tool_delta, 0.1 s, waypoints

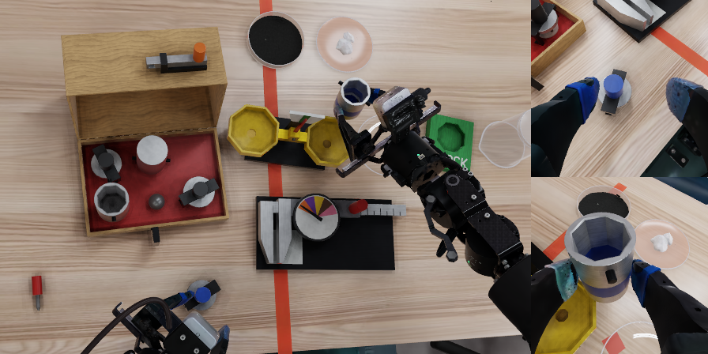R 283 788 280, -47 47 75, 81 -11 58, 40. L 89 801 -5, 59 54 61, 73 -1 -69, 55. Camera 873, 20 96 21, 98 -20 0

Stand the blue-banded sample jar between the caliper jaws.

R499500499500500402460 L538517517470509519501
